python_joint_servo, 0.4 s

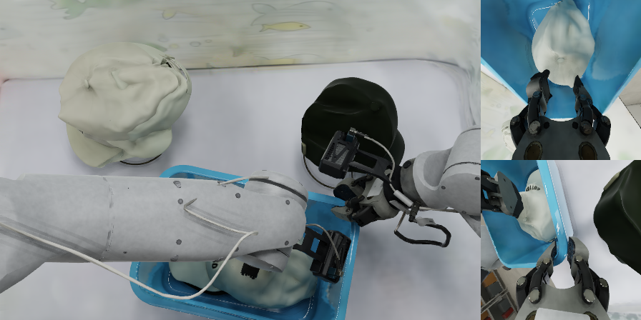R joints -44 -35 43 -102 -6 -20 71, 379 -154 174, 0 59 -81, 80 -48 -35, 20. L joints -23 -86 30 -98 4 -23 -55, 315 -20 177, 0 -1 -100, -92 39 -1, 43. Camera 201 15 1034, 29 -1 -96, -5 -100 0
right.servo_j([-0.767, -0.609, 0.755, -1.787, -0.103, -0.343, 1.244])
right.gripper.move(0.020)
left.servo_j([-0.394, -1.493, 0.518, -1.703, 0.077, -0.399, -0.963])
left.gripper.move(0.043)

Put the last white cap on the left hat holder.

right.gripper.move(0.000)
left.servo_j([-0.344, -1.496, 0.515, -1.688, 0.115, -0.393, -0.977])
left.gripper.move(0.000)
